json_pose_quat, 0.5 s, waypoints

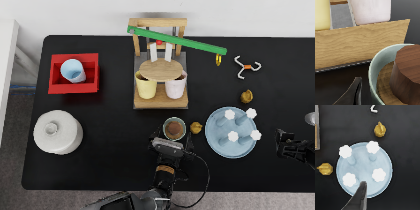R 227 -322 327, 54 -7 -84, -13 -99 0, 86. L 287 -66 71, 87 -26 -41, -28 -96 1, 91. Camera 149 -6 859, 28 -1 -96, -2 -100 0
{"right": {"position": [0.227, -0.322, 0.327], "rotation": [0.017, 0.957, -0.060, 0.283], "gripper": 0.086}, "left": {"position": [0.287, -0.066, 0.071], "rotation": [0.083, 0.831, -0.115, 0.538], "gripper": 0.091}}

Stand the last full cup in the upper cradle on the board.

{"right": {"rotation": [0.018, 0.957, -0.060, 0.284]}, "left": {"position": [0.297, -0.067, 0.059], "rotation": [0.077, 0.836, -0.120, 0.530], "gripper": 0.092}}
